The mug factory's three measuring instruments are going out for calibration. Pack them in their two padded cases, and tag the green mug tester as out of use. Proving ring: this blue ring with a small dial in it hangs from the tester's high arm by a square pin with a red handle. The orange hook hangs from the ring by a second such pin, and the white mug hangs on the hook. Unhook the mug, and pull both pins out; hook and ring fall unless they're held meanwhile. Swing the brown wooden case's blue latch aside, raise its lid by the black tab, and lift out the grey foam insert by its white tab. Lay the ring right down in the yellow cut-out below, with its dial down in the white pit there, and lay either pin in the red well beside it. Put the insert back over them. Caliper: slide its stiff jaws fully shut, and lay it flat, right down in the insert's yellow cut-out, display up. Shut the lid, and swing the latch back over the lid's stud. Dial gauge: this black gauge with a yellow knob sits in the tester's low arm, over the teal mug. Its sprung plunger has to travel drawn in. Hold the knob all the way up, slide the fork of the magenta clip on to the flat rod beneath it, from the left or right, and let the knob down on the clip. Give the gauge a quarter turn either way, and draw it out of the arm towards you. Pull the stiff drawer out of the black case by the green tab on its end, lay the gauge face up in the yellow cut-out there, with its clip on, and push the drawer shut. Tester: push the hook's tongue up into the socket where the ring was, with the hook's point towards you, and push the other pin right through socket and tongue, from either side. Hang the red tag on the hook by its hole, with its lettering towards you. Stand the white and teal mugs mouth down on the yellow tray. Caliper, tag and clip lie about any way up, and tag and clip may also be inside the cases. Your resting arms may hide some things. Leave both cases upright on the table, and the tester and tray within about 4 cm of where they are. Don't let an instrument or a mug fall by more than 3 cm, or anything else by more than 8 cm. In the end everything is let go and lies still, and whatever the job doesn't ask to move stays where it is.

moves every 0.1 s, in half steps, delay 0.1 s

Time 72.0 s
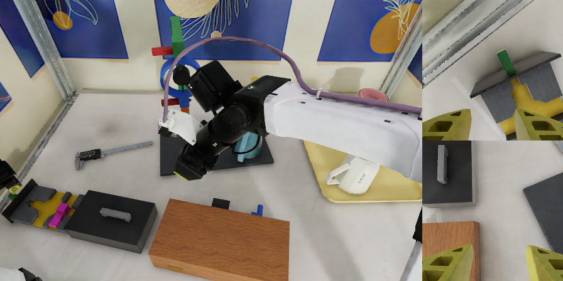C546 R484609342444581518528498596041 L379631333483597515565499576034

R550440524503500516500 L543496483507530489500
R550440522503498518500 L543498481509532491500
R558434528503498520500 L547500479509534491500
R550440524503500518500 L543500483509528491500
R548440525505498518500 L541498485509530491500
